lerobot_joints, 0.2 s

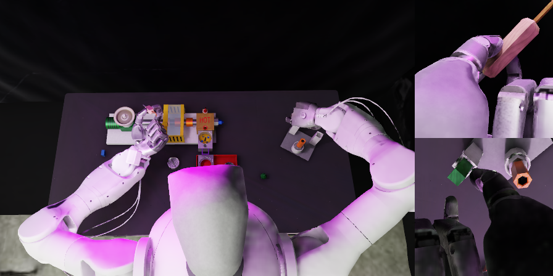R joints 130 -49 -72 85 -123 -29 18, 494 -345 141, 36 -22 -91, -53 -85 0, 30, tips -49 -74 200, -47 -112 199, -28 -77 98, -6 -78 91, 12 -85 82. L joints 46 -61 20 102 69 39 -9, 468 185 338, 41 -5 91, 30 -93 -19, 13, tips -43 86 192, -44 107 193, -26 79 99, -6 81 93, 13 87 83. Camera 22 17 1262, 35 -1 -94, -3 -100 0
{"right_j1.pos": 129.6, "right_j2.pos": -48.6, "right_j3.pos": -72.5, "right_j4.pos": 84.8, "right_j5.pos": -123.3, "right_j6.pos": -29.0, "right_j7.pos": 18.3, "right_grip.pos": 32, "right_thumb_x.pos": -49.5, "right_thumb_y.pos": -74.2, "right_thumb_z.pos": 200.2, "right_index_x.pos": -46.9, "right_index_y.pos": -111.7, "right_index_z.pos": 199.0, "right_middle_x.pos": -28.0, "right_middle_y.pos": -77.2, "right_middle_z.pos": 97.9, "right_ring_x.pos": -6.4, "right_ring_y.pos": -77.6, "right_ring_z.pos": 91.5, "right_little_x.pos": 12.4, "right_little_y.pos": -84.5, "right_little_z.pos": 81.8, "left_j1.pos": 46.3, "left_j2.pos": -61.4, "left_j3.pos": 19.6, "left_j4.pos": 102.2, "left_j5.pos": 68.9, "left_j6.pos": 38.6, "left_j7.pos": -8.9, "left_grip.pos": 13, "left_thumb_x.pos": -43.0, "left_thumb_y.pos": 86.1, "left_thumb_z.pos": 192.5, "left_index_x.pos": -43.7, "left_index_y.pos": 107.3, "left_index_z.pos": 193.0, "left_middle_x.pos": -26.3, "left_middle_y.pos": 79.1, "left_middle_z.pos": 98.8, "left_ring_x.pos": -6.1, "left_ring_y.pos": 81.5, "left_ring_z.pos": 93.2, "left_little_x.pos": 12.8, "left_little_y.pos": 86.5, "left_little_z.pos": 83.0}

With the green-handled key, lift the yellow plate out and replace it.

{"right_j1.pos": 126.2, "right_j2.pos": -47.4, "right_j3.pos": -71.6, "right_j4.pos": 82.2, "right_j5.pos": -123.3, "right_j6.pos": -30.5, "right_j7.pos": 17.3, "right_grip.pos": 34, "right_thumb_x.pos": -49.4, "right_thumb_y.pos": -74.6, "right_thumb_z.pos": 200.1, "right_index_x.pos": -46.6, "right_index_y.pos": -111.0, "right_index_z.pos": 198.8, "right_middle_x.pos": -28.0, "right_middle_y.pos": -77.2, "right_middle_z.pos": 97.9, "right_ring_x.pos": -6.4, "right_ring_y.pos": -77.6, "right_ring_z.pos": 91.5, "right_little_x.pos": 12.4, "right_little_y.pos": -84.6, "right_little_z.pos": 81.7, "left_j1.pos": 46.3, "left_j2.pos": -61.4, "left_j3.pos": 19.6, "left_j4.pos": 102.2, "left_j5.pos": 68.9, "left_j6.pos": 38.6, "left_j7.pos": -8.9, "left_grip.pos": 0, "left_thumb_x.pos": -43.1, "left_thumb_y.pos": 85.8, "left_thumb_z.pos": 192.6, "left_index_x.pos": -43.6, "left_index_y.pos": 107.0, "left_index_z.pos": 192.8, "left_middle_x.pos": -26.2, "left_middle_y.pos": 79.1, "left_middle_z.pos": 99.0, "left_ring_x.pos": -6.0, "left_ring_y.pos": 81.4, "left_ring_z.pos": 93.3, "left_little_x.pos": 12.8, "left_little_y.pos": 86.6, "left_little_z.pos": 83.0}
